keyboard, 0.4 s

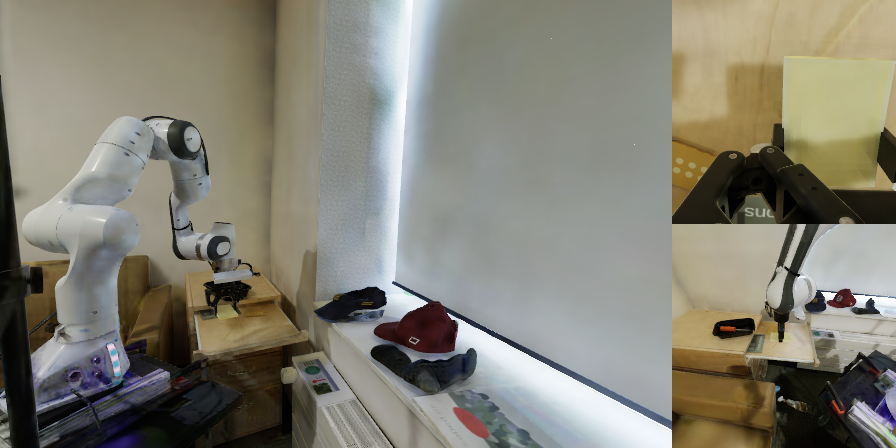R -418 498 1226, 0 100 -1, -85 0 -53, 67. Camera 555, 0 12 99, 100 -2 0

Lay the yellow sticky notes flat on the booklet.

> a54 f4 w39 e4 x40
